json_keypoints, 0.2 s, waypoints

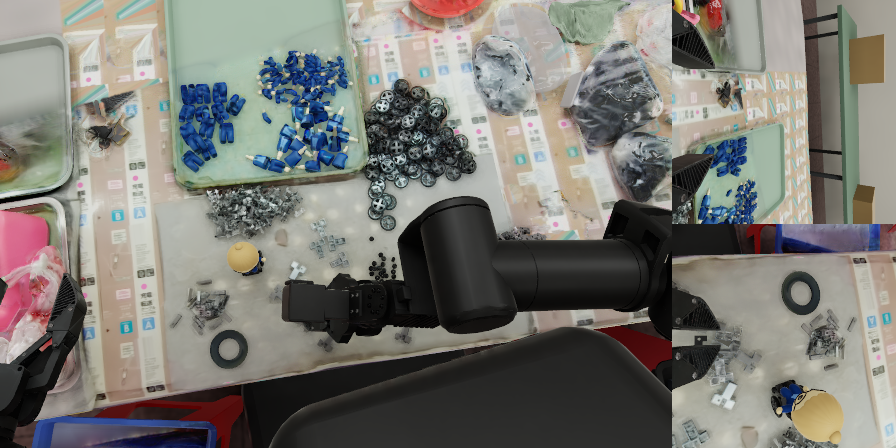R 214 64 57, 10 49 -86, 98 -22 -1, 15. L 292 360 269, 91 -16 -37, -17 -98 0, 78. Camera 157 35 853, 22 -4 -97, -20 -98 0
{"right": {"points": [201.8, 4.6, 160.3, 197.5, 67.4, 56.6, 231.3, 59.7, 56.4]}, "left": {"points": [182.4, 379.0, 313.0, 283.7, 311.5, 268.7, 300.6, 407.6, 268.5]}}

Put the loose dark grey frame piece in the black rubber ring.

{"right": {"points": [204.8, 35.5, 158.3, 198.4, 96.4, 54.6, 218.3, 95.3, 54.6]}, "left": {"points": [182.4, 379.2, 313.0, 283.6, 311.2, 268.6, 300.8, 408.1, 268.5]}}
